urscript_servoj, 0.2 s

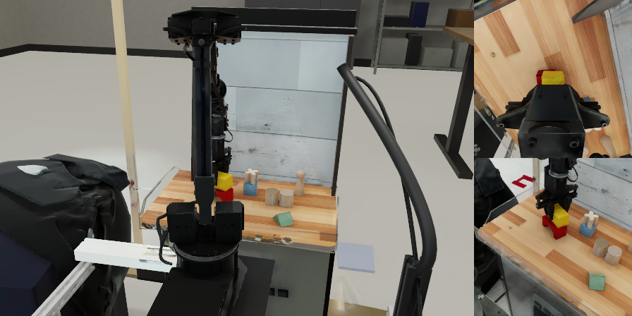R joints 12 19 22 3 49 -57, 315 57 51, 2 1 -100, 92 -40 1, 28. Camera -488 -131 451, 90 16 -39, 18 -98 1
servoj([0.2161, 0.3244, 0.3850, 0.0469, 0.8625, -0.9948])
rq_move(128)

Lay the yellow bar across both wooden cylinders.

servoj([0.2011, 0.2934, 0.3658, 0.0418, 0.9058, -1.0071])
rq_move(255)
